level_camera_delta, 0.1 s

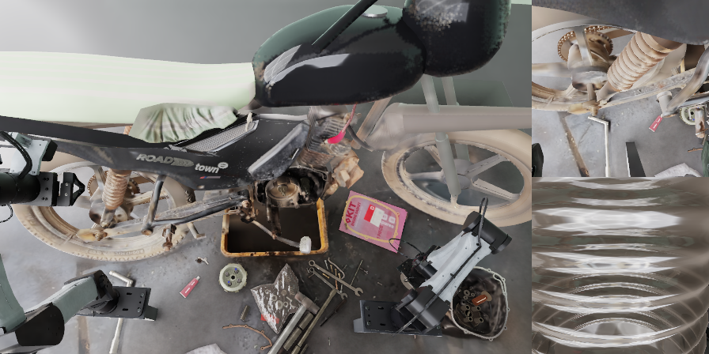R 609 1256 239, 25 97 1, 51 -12 -85, 78. L -442 619 311, 3 88 48, 100 -1 -6, 98. Camera 1325, 2 88 48, 100 -2 0

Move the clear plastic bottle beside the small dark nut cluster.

R444498463506484508459 L500500500500500500500
